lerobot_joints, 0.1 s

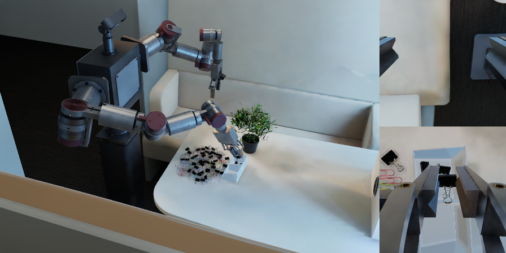R joints -13 92 40 -31 56 67 -43, 558 14 81, 31 37 -88, 95 -16 27, 17. L joints 36 48 -65 -114 -80 130 -68, 311 463 109, -1 -1 -100, -2 -100 1, 82. Camera 858 -1477 1267, -28 78 -56, 94 34 0
{"right_j1.pos": -12.7, "right_j2.pos": 91.8, "right_j3.pos": 39.8, "right_j4.pos": -31.2, "right_j5.pos": 56.4, "right_j6.pos": 66.6, "right_j7.pos": -43.1, "right_grip.pos": 21, "left_j1.pos": 36.2, "left_j2.pos": 47.6, "left_j3.pos": -65.2, "left_j4.pos": -114.5, "left_j5.pos": -80.3, "left_j6.pos": 129.9, "left_j7.pos": -68.3, "left_grip.pos": 99}

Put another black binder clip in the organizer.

{"right_j1.pos": -12.4, "right_j2.pos": 92.5, "right_j3.pos": 39.7, "right_j4.pos": -30.4, "right_j5.pos": 56.2, "right_j6.pos": 66.0, "right_j7.pos": -43.3, "right_grip.pos": 3, "left_j1.pos": 36.1, "left_j2.pos": 47.9, "left_j3.pos": -64.8, "left_j4.pos": -114.5, "left_j5.pos": -80.0, "left_j6.pos": 129.8, "left_j7.pos": -68.5, "left_grip.pos": 99}
